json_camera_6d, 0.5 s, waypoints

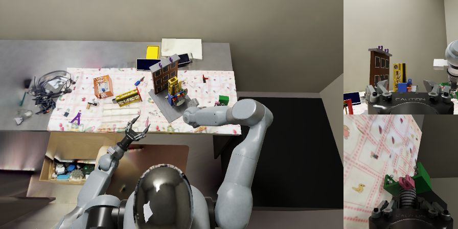R 306 -38 1289, 69 -16 70, 55 -51 -66, 34. L -149 32 1170, 63 -76 12, 76 59 -27, 77. Camera 1221, 0 -43 -90
{"right": {"position": [0.306, -0.038, 1.289], "rotation": [-0.464, -0.845, 0.265, 0.549, -0.509, -0.663], "gripper": 0.034}, "left": {"position": [-0.149, 0.032, 1.170], "rotation": [-0.135, -0.261, -0.956, 0.762, 0.589, -0.269], "gripper": 0.077}}

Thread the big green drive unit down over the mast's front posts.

{"right": {"position": [0.306, -0.033, 1.297], "rotation": [-0.465, -0.844, 0.268, 0.549, -0.512, -0.661], "gripper": 0.000}, "left": {"position": [-0.149, 0.032, 1.170], "rotation": [-0.142, -0.250, -0.958, 0.760, 0.592, -0.267], "gripper": 0.077}}
